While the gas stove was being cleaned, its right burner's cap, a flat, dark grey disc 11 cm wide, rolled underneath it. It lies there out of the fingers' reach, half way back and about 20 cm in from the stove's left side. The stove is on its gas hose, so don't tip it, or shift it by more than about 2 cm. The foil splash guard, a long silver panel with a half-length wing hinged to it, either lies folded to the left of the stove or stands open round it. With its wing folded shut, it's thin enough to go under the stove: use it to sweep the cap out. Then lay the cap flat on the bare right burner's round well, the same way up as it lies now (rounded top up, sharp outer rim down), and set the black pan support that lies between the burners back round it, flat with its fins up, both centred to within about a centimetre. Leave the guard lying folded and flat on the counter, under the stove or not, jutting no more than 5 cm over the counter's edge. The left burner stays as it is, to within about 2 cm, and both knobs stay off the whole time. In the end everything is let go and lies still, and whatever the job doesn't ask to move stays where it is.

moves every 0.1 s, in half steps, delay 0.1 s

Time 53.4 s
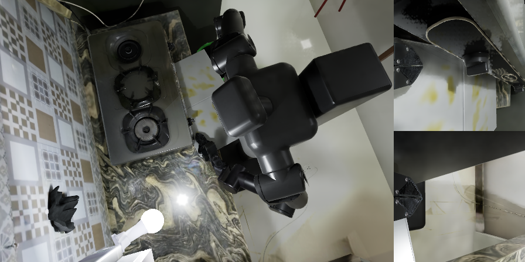C577 R565850326521572434405500470000e532744428 L495848327456549575587503548000e588770246

R494512542506500501500 L510522494
R494512544508500502500 L510522494
R492512541506500501500 L510522494
R493512539 L512522495
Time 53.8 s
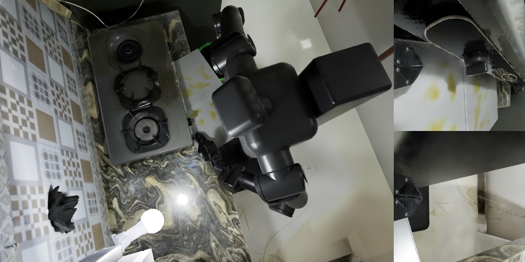C577 R566850332521573435405501470000e531741430 L495848328456549575587503549000e587770247

R491512539 L512522493e494500490
R490512541505500503500 L512522495e494500490
R490512543507500504500 L512522493
R490512543506500501500 L512522493
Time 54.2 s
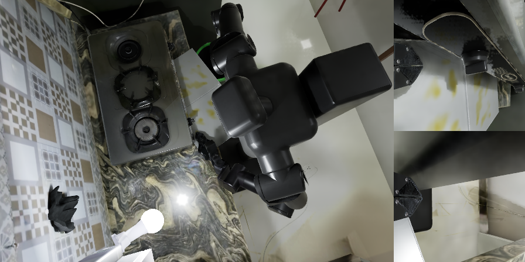C577 R566850338521574436405501470000e529738432 L495848329456549575587503549000e587770246

R490510541 L513522491
R488512540505500503500e500484508 L514522491
R486512542505500503500e500484508 L514522493
R488512542 L516522494
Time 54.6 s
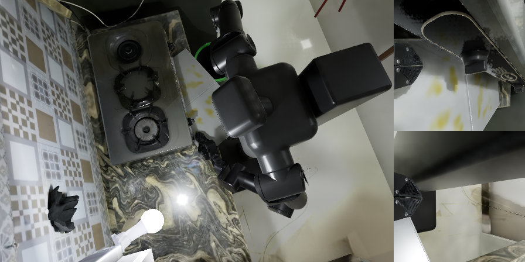C577 R565850344521574436405501470000e528735434 L495848329456549575587503549000e587770246

R486512542506500501500 L515522496
R486512540506500501500 L515522496
R484512539 L517522496
R482512541 L517522496
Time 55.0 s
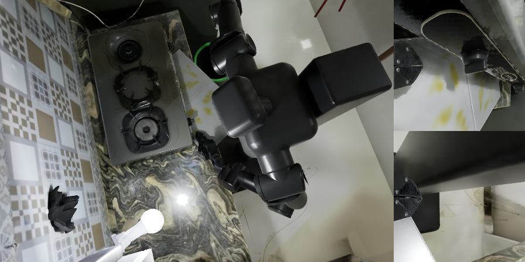C577 R565850350521575437405501470000e527732435 L495848329456549575587503549000e587770246

R482512541 L517522496
R482512541505500503500 L519522498
R482512541505500503500 L519522498
R480510540 L519522498
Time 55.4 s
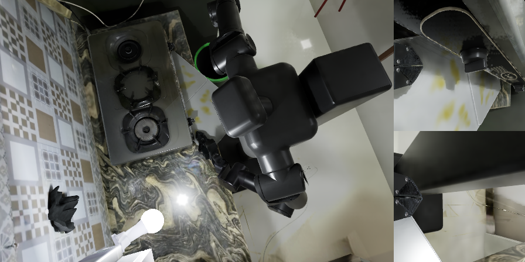C577 R563850355521575437405501470000e525730436 L496848330456549575587503549000e587770246

R476512539 L517522496
R477510538 L517522496
R477510538 L519522496
R475512537 L519522498
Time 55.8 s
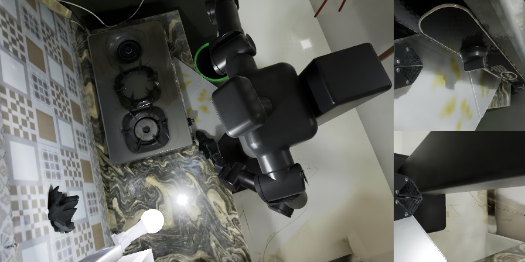C577 R562850361521575438405502470000e523728437 L496848330456549575587503549000e587770247

R475510535 L519522498
R471510534 L519522496
R469510536 L519522496
R469512536 L519522496
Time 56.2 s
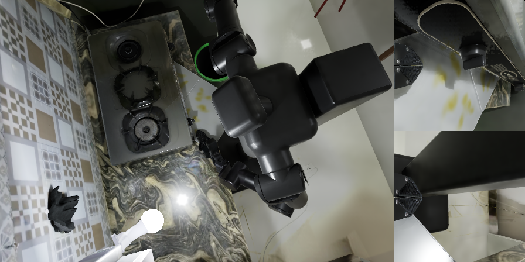C577 R560850367521575438405502470000e521726438 L496848331456549575587503549000e588770247

R469512534 L519522498
R467512533 L519522496
R465510533 L519522496
R463510532 L519522496
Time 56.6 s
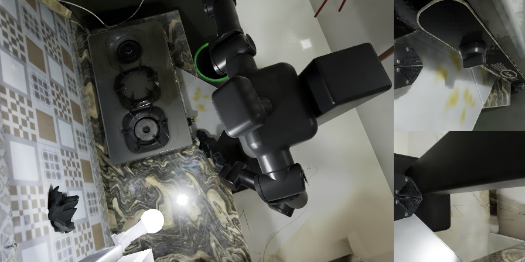C577 R557850372522575438405502470000e520725438 L497848331456549575587503549000e588770247

R461512532 L520522495
R461512532 L520522495e498498491
R459512531503500505500 L520522495e498498489
R458512529503500505500 L518522492497502495500
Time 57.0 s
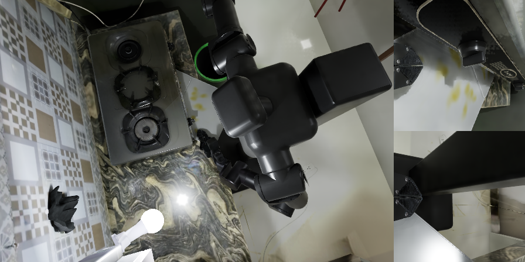C577 R554850377522575438405503469000e518724438 L498848332456549575587503549000e588770247

R454512528503502505500 L516522492
R454512528505502505500 L516524492495502495500
R454512528505500505500 L516522492495502495500
R455510526503500505500 L516522492495500495500
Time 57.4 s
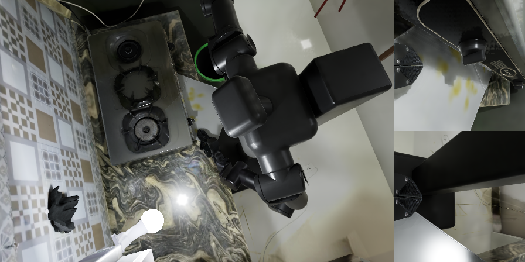C577 R550850381522576438405503469000e517723438 L498848332456549575587503549000e588770246

R450512527502502507500 L516522492495500495500
R450512527503502505500 L518522492497502495500
R451512525503502505500 L518522492497502495500
R451512525502502507500 L518522492495500495500
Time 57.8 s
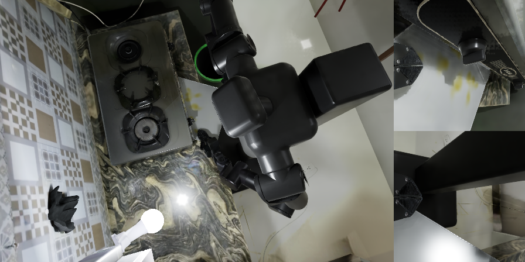C577 R546850385523575438405503469000e516723438 L498848332456549575587503549000e588769246

R451512523503502505500 L516522492495500495500
R447512522505502505500 L516522494495502495500
R445512522504502507500 L516522494497502495500
R443512521502502507500 L516524492497502495500
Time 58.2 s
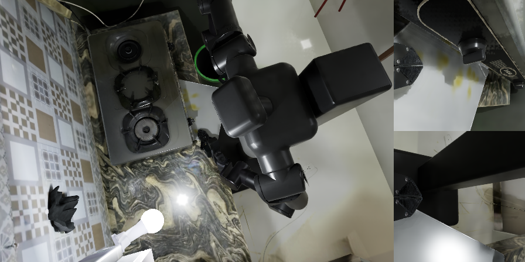C577 R541850388523575438405503469000e515722438 L498848332456549575587504549000e588769246

R443510521502502507500 L516524492495502495500
R444512519502502507500 L516522492495500495500
R442512517503502505500 L516522492495500495500
R442512517503504505500 L516524492496502493500
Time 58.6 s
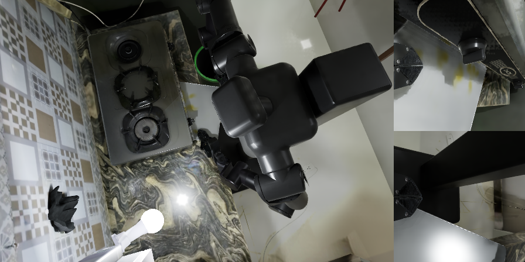C577 R536850391523575438405503468000e514722438 L498848332455549575587504549000e588769246

R441510513502504507500 L516522494496502493500
R441510513502502507500 L516522494497500495500
R440510510502502507500 L516522494
R440510510502504509500 L516522494497502495500
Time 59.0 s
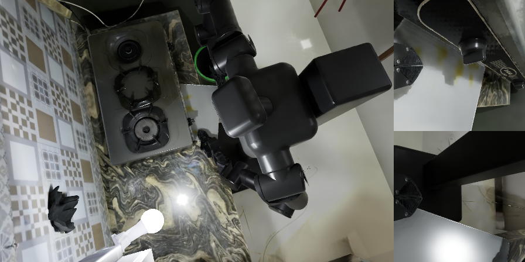C577 R531850394524576439405504468000e513723438 L498848332455549575587504549000e588769246

R443508507501504506500 L518522494496502493500
R447508506501504506500 L518522494496502493500
R450508504502504507500 L516522494497502495500
R452508503502504507500 L518522494497502495500
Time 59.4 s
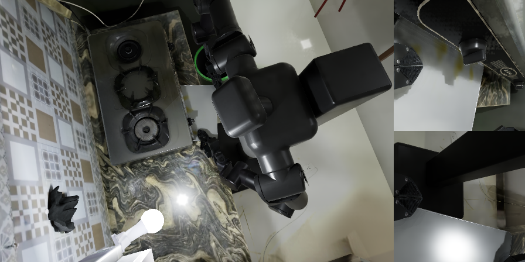C577 R526850396523576439405503468000e512724437 L498848332456549575587504549000e588769246

R457508500501504506500 L516522494496500493500
R457506498501504506500 L516522494496500493500
R460506496501504504500 L518522494497500495500
R458506494501504504500 L518522494497502495500
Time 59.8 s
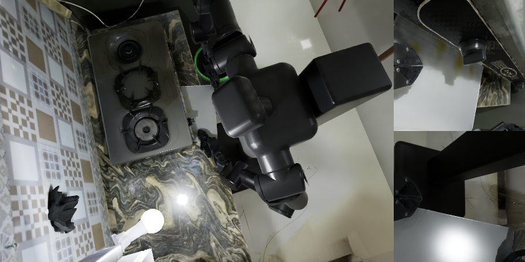C577 R523851397523576440405503468000e512724437 L498848332456549575587504549000e588769246

R456506494501504506500 L518522494498502493500
R459504492499504506500 L518522494498502493500
R461504491499504506500 L516522494495502495500
R461504491499504506500 L516522494495502495500
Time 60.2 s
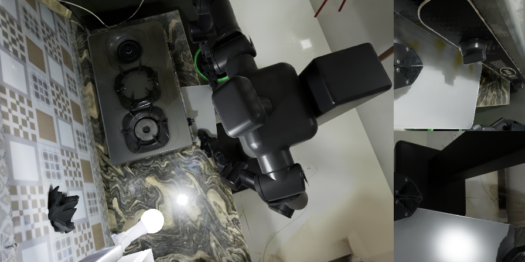C577 R520851397523576440405504468000e512724437 L498848332456549575587503549000e588769246

R461504491499504506500 L516522494495500495500
R464504489499504506500 L516522494495500495500
R465504490499504506500 L518522494497502495500
R466504488499504506500 L518522494498502493500
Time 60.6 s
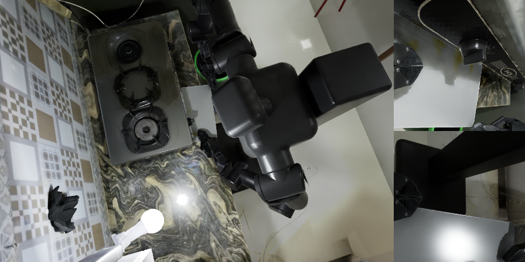C577 R519851397523576440405503468000e512725437 L498848332455549575587504549000e588769246

R462504487499504506500 L518522494498502493500
R462504487499504506500 L516522494495502495500
R462502487499504506500 L516522494495502495500
R463502485499504504500 L516522494495500495500
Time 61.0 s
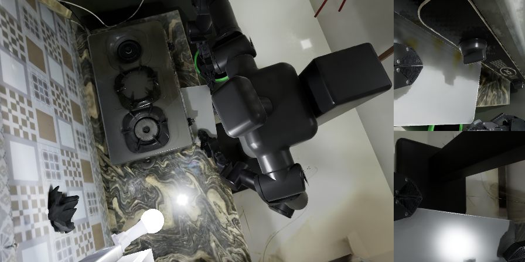C577 R517851397523577440405503468000e511725437 L498848332456549575587504549000e588769246

R464502487499504504500 L516522494495500495500
R464502487499504506500 L516522494497502495500
R464502487498506508500 L516522494498502493500
R466502486498506508500 L516522494498502493500
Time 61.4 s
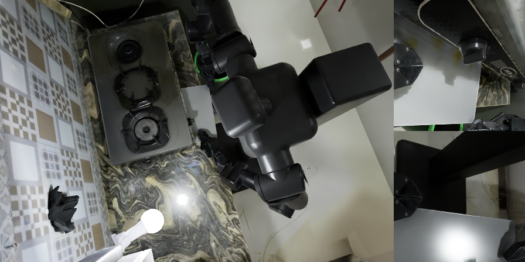C577 R517851397524577440406504468000e511725437 L498848332456549575587504549000e588769246

R466502486499504506500 L516522494495500495500
R470502487499504506500 L516522494495500495500
R470502487499504506500 L516522494495500495500
R470500487499506506500 L514522493497500495500
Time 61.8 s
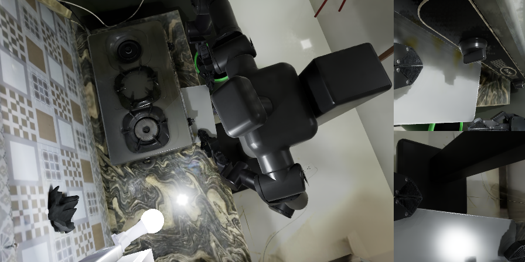C577 R516851397524577441406504468000e511725437 L498848332456549575587504549000e588769246

R470500487497506505500 L516522494497502495500
R470500487497504505500e508506500 L516522494496502493500
R472502487499504506500 L514522493496500493500
R472502487499506506500 L514522491497500495500
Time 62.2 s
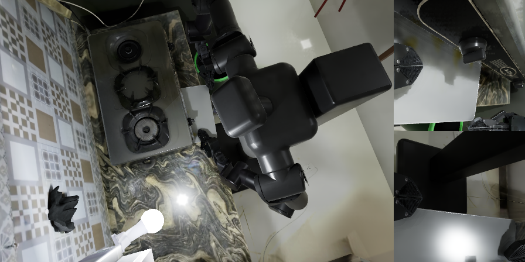C577 R516851397524577441406504467000e512725437 L498848332456549575587504549000e588769246

R472502487497504505500 L514522491497500495500
R472500487497504505500 L516522494495500495500
R472500487499504506500 L516522494495500495500
R472500487499504506500 L514522491495500495500
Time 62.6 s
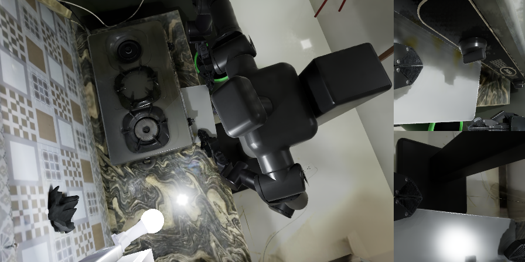C577 R516851397523577441405504468000e512725437 L498848332456549575587504549000e588769246

R472500487497504505500 L514522491498502493500
R474500488497504505500 L514522491498502493500
R474500488499504506500 L514522491495500495500
R474500488499504506500 L514522491495500495500
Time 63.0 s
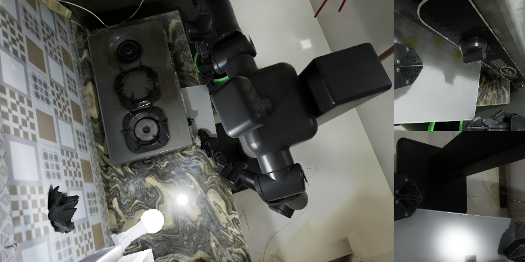C577 R516851397523577441405503468000e512725437 L499848332456549575587503549000e588769246

R474500488497504505500 L514522491495500495500
R474500488497504505500 L514522491497500495500
R474500488499504504500 L514522491497500495500
R474500488499504504500 L514522491495502495500
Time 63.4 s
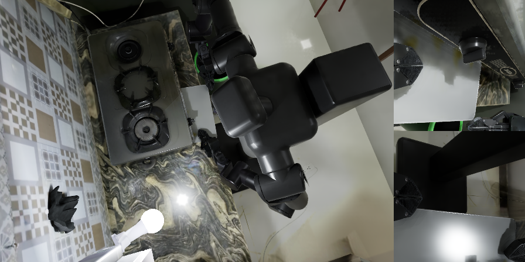C577 R516851397523577441405503468000e512725437 L499848332456549575587503549000e588769246

R474500488497504505500 L514522491495502495500
R474500488497504505500 L514522491495500495500
R474500488497504505500 L514522491495500495500
R474500488499504506500 L514522491495500495500
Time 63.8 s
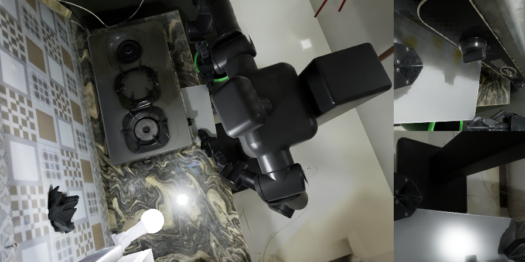C577 R515851397523577440405503468000e512725437 L499848332456549575587504549000e588769246

R474500488499504506500 L514522491497502495500
R474500488497504503500 L514522491497502495500
R476500488497504503500 L514522491495500495500
R476500488499504506500 L514522491495500495500
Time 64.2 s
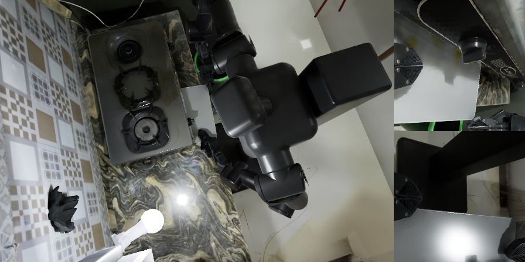C577 R515851397523577440405503468000e512725437 L499848332456549575587504549000e588769246

R474500488499504506500 L514522491495500495500
R476500488497504503500 L514522491497500495500
R476500488497504503500 L514522491497500495500
R476500488497504505500 L514522491495500495500
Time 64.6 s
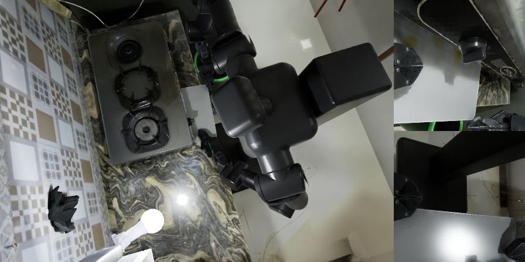C577 R515851396523577440405503468000e512725437 L499848332456549575587504549000e588769246

R476500488499504506500 L514522491496502493500
R476500488 L514522491496502493500
R476500488 L513522491497500495500
R476500488 L513522491
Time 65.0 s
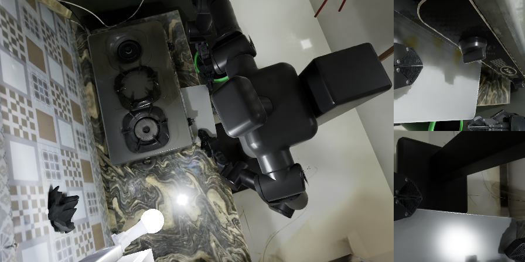C577 R515852396522577441405503468000e512725437 L499848332456549575587503549000e588769246

R476500488 L514522491495500495500
R476500488 L514522491495500495500
R476500488 L513522491495500495500
R476500488 L513522491497500495500
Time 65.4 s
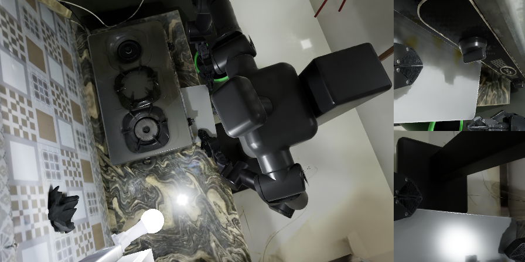C577 R515852396522577441405503468000e512725437 L499848332456549575587503549000e588769246

R476500488 L514522491497500495500
R469500491 L512522493495502495500
R463500493 L512522495495502495500
R460500494497502503500 L511522497495500495500
R460500494497502505500 L511522497495500495500
